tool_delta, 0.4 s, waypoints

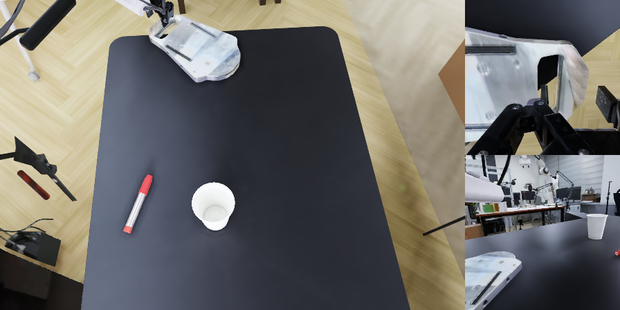R -219 776 832, 1 99 11, -80 -6 60, 55. Camera 836, 0 89 45, 100 0 0

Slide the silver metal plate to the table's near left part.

R500508513499500499499
